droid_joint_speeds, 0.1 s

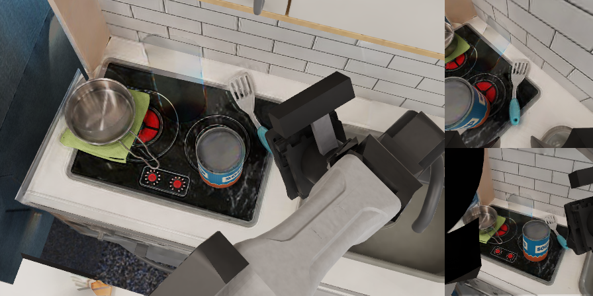R joints -33 119 82 -44 -46 -75, 387 -140 62, 48 55 -69, 73 -68 -4, 39. Camera 164 -102 814, 27 7 -96, 26 -97 0

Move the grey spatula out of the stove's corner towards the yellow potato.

[0.28, 0.12, -0.09, 0.62, 0.14, 0.46, 0.48]
